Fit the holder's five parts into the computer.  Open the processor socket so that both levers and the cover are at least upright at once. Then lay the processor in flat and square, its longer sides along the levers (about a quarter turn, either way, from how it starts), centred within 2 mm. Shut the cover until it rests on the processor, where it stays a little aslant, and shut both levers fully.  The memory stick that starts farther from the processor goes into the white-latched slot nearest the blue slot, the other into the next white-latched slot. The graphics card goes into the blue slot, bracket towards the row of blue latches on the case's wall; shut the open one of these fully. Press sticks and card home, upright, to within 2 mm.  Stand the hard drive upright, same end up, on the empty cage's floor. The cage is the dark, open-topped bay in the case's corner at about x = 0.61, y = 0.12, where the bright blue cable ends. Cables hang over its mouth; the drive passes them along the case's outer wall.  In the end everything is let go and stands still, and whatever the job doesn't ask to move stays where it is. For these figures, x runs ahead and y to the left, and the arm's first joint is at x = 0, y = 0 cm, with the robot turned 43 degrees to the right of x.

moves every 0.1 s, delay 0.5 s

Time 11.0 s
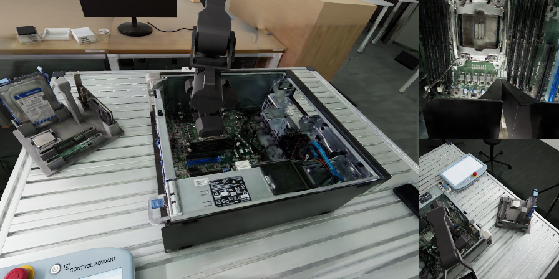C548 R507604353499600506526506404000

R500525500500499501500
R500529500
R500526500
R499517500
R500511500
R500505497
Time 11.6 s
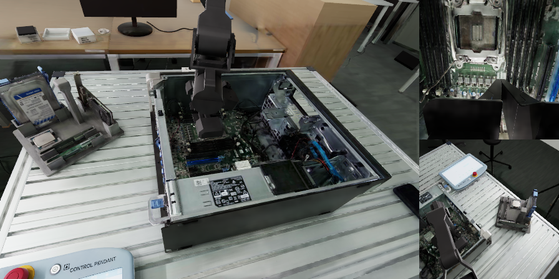C548 R507606353499600505525506403000

R501502495
R502500493
R501500493
R501498495
R501496496
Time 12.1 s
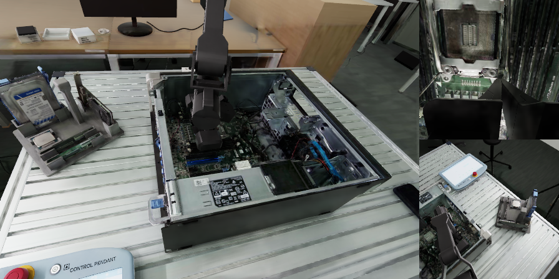C548 R507616353499600505526506403000

R501492496
R502487496
R504482497
R506479498
R509477499
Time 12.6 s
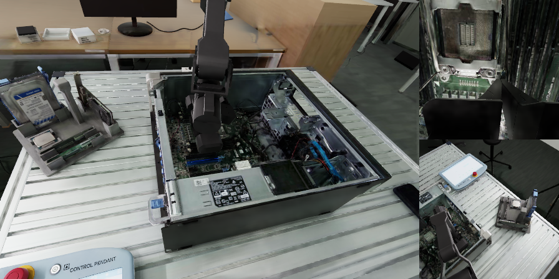C548 R507616352498600508526509404000

R513475500
R518475501
R521475502
R525479503
R527482503
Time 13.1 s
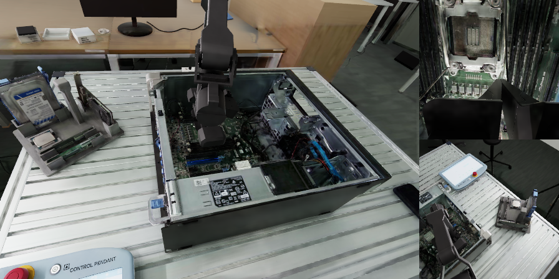C548 R509609353497600509526509404000

R528487504
R530489504
R530494504
R528497503
R518499503499500499500
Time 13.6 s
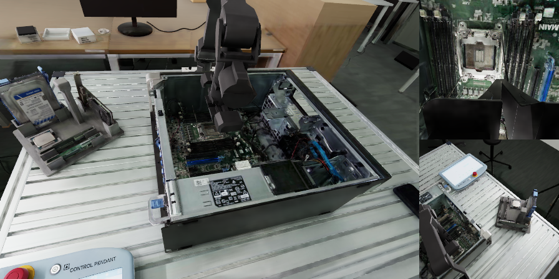C548 R518598355497600508526509404000

R510499502
R500499507501500499500
R493498512503499500500
R475503507505500501500
R461508500505500502500
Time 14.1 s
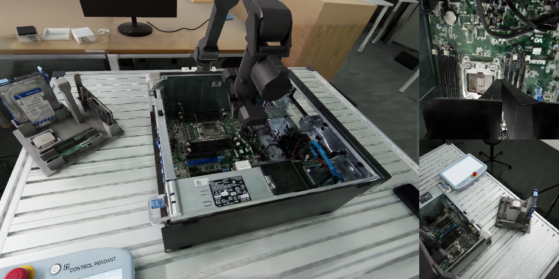C548 R531595358496600509525509404000

R452516495504500502500
R449523494504500502500
R457521497503500501500
R466516499502500500500
R484508500
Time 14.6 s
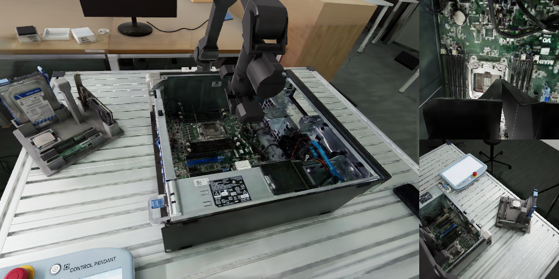C548 R526596361497599512526512404000

R495503500
hold
hold
hold
hold
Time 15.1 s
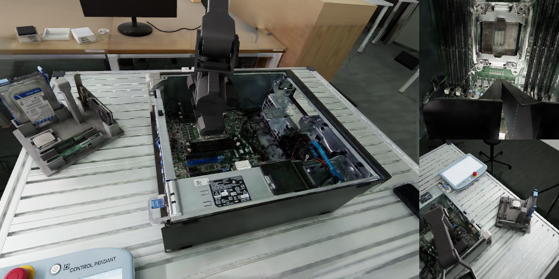C548 R505605359496598517526517405000

hold
R500513500
R499525500
R499527501
R499522501
R500514501
R501508500
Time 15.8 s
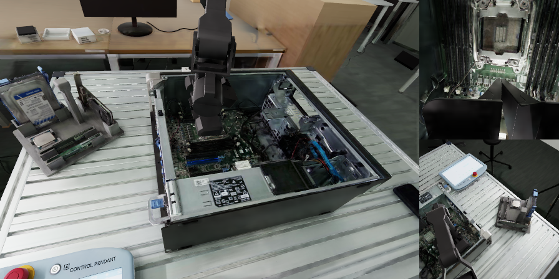C548 R506605359496598517526518405000

R504503501
R506502502
R505501501
R502500501
hold
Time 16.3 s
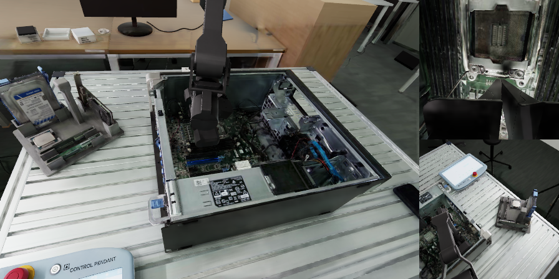C548 R505615359496599517526517405000

hold
R502500501
R502500501
R502501500
hold
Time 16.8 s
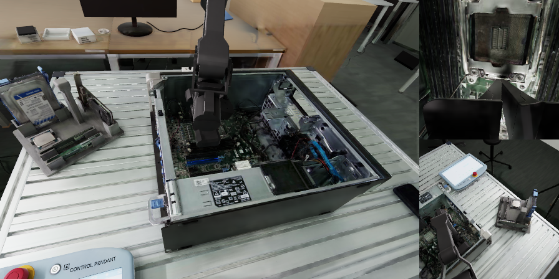C548 R506616360494598516525517405000

R502499500
R503498501
R503494501501500499500
R503491501502500497500
R505484501502500492500
R507482502503500488500
R512478503503500487500
R515477504503500488500
R518479505502499492500
R520481505501500495500
R521485505
R523488506
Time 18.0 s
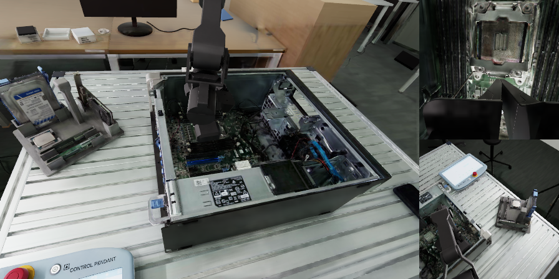C548 R507609360505598519527518405000

R525494507
R525497507
R523502506
R521504505
R513503504
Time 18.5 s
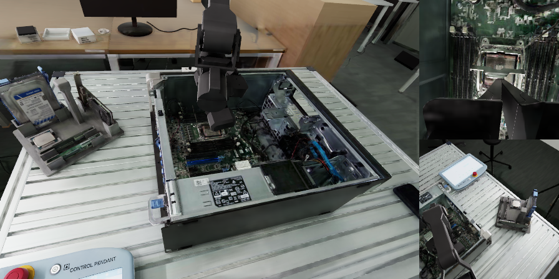C548 R518600363515596522529517406000

R506500501
R496490498499500505500
R491481495497501509500
R480473483493509509540
R472469473489517507540
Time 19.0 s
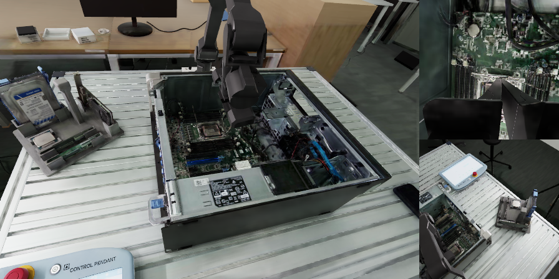C548 R529600366515596522529517406000

R462469466486524503540
R457472465485528501535
R452474467485531498517
R450474469485531498506
R446476475486531497500
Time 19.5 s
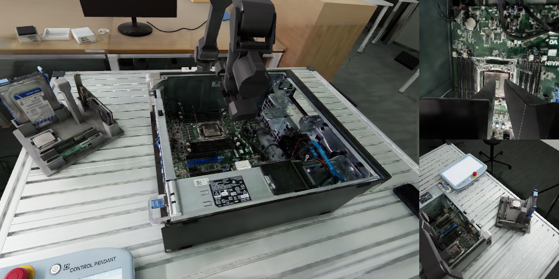C548 R525592362507598516520514403020

R443477479487531497500
R440480486488532497500
R438482492490533497500
R437486499491533496500
R436487503492533495500
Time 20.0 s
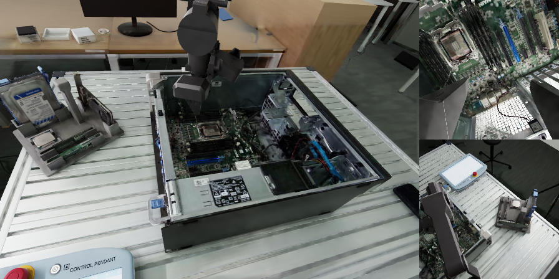C548 R503578346507599487471490405066

R436490508493533495500
R437490512493533495500
R437492517492533494500
R437492520492533494500
R438493523492533494500
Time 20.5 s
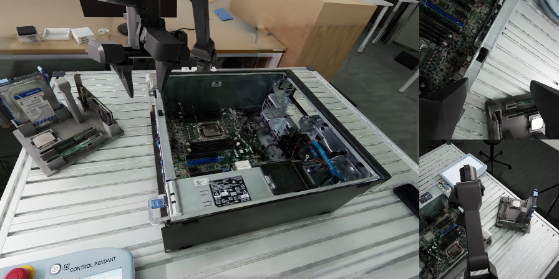C548 R473570341499594467424478439066

R439493526492533495500
R440496530491532495500
R440498532491532495500
R443502532492530495500
R446504531492528495500
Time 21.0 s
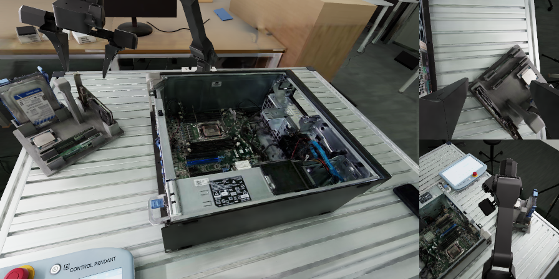C548 R441566348486590460402482494066

R457511521494521496500
R467515512496515497500
R479520499499507498500
R486522493
R493515495
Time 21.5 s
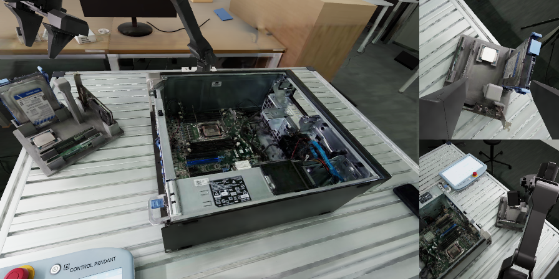C548 R412565363471587459413494549066

R498505498
hold
hold
hold
R499500502
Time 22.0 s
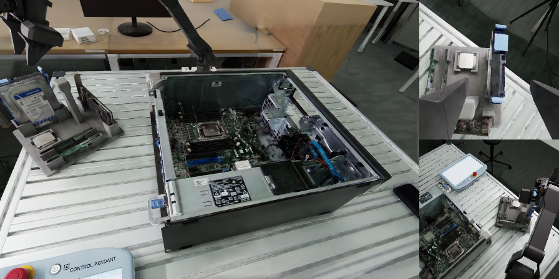C548 R399574365467586461423500564066

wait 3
R497511498501500498483
R493522496502501497483
R494529497504501496495
R497530498505501496505
R498525499503500497500
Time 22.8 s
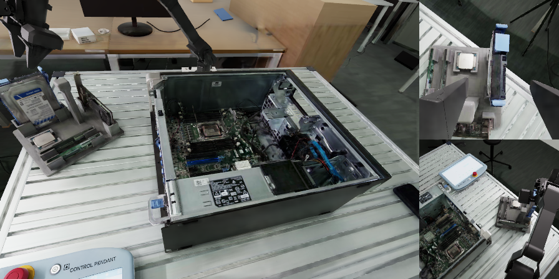C548 R399575365467586461423500564066

R499519499
R500511500
R500505500501500500500
R500501500501500500469
R500500500500500500469
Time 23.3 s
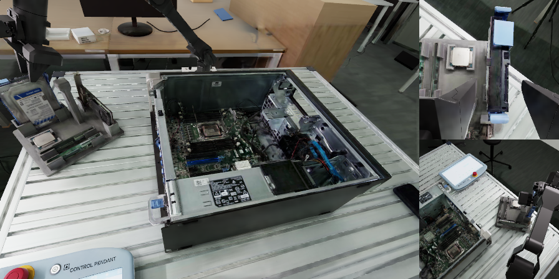C548 R397586364472590466423500564047

R500501500500501500483
R500501501500500500495
R500501500500500500495
R500500500500500500495
R499501500500500500504
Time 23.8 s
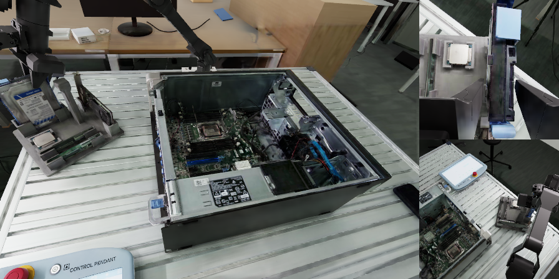C548 R397589364472590467423500564022

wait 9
R500493500
R500485500499500501500
R500475501497501503500
R500466500494501505500
R496461507493503506500
R493461515494504506500
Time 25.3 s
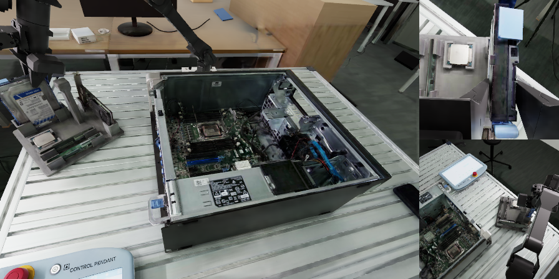C548 R397589364473590467423500564023

R491461526495514505500
R491461533496524503500
R504454528493529502500
R516448522491530503500
R530453520491531501500
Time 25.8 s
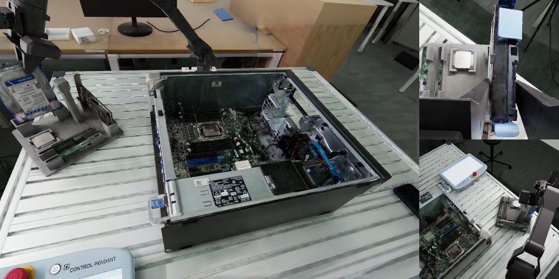C548 R396579365468587463425501566022

R538461521492532499500
R544481527498532495500
R548496530502531492500
R548511528504530491500
R547520523504530491500
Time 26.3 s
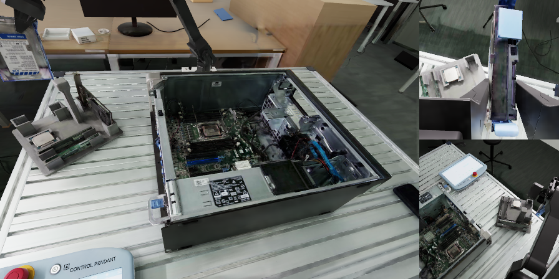C548 R398559378450582473459505591022

R542531512502531493500
R539537503500530494500
R535542498499529496500
R533542496498528498500
R526538497499522500500
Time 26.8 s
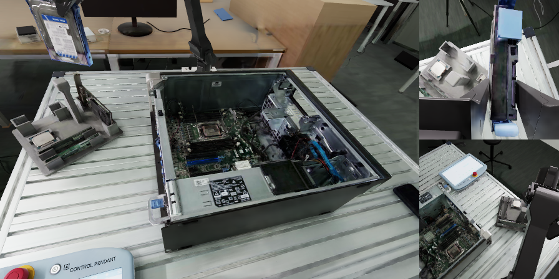C548 R420555391453588504513503599022

R519534498500517501500
R510529499500509501500
R504525500500504501500
R500518500
R500513500
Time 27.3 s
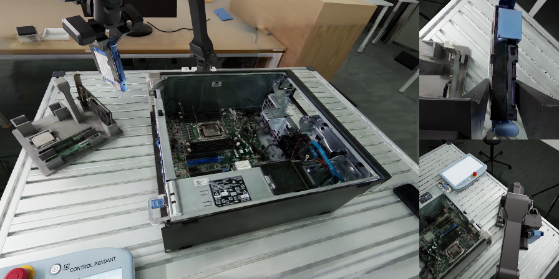C548 R439575392468591526560499580022

R499508500
R499505500
R500504500
R501504500
R501502500
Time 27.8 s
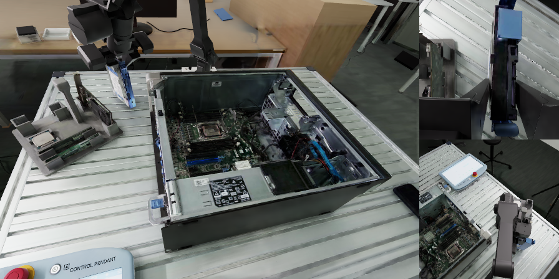C548 R443590392470591530569499572023

hold
R500501500500500499530
R500501500500500499530
R500502500500500500519
hold
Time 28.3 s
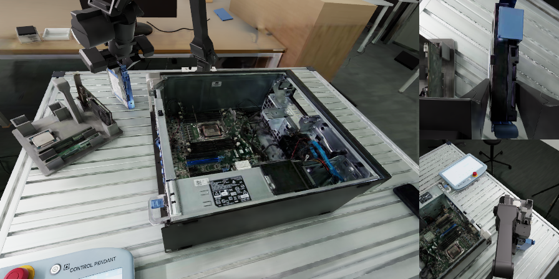C548 R442591392469590530569500572022

hold
hold
hold
hold
R500487500
